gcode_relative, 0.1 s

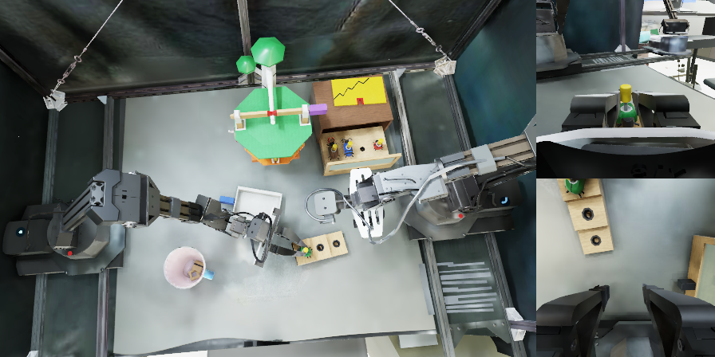R -27 -230 137, 0 1 -100, 100 -1 0, 35. L -95 -93 70, -43 -90 -5, -90 43 0, 11. Camera -184 -12 1019, 28 -1 -96, -9 -100 -1

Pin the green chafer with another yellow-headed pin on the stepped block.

T1 G91 G1 X0.0 Y0.0 Z0.0 A0.0 B0.0 C0.0 S35.8
T2 G91 G1 X-0.1 Y0.2 Z-2.6 A0.0 B0.0 C0.0 S0.0
